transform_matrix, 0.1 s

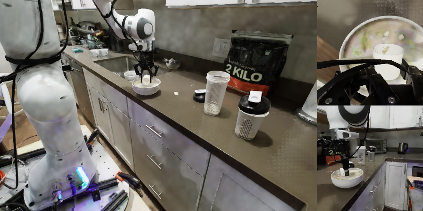R 477 203 73, -6 -3 -100, 68 -74 -2, 45. Camera -23 -491 408, 56 66 -50, 76 -65 0
matrix: 0.734 0.676 -0.063 0.477 0.676 -0.737 -0.027 0.203 -0.065 -0.023 -0.998 0.073; gripper: 0.045

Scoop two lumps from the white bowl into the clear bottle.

matrix: 0.734 0.676 -0.058 0.475 0.676 -0.736 -0.032 0.201 -0.064 -0.015 -0.998 0.076; gripper: 0.005
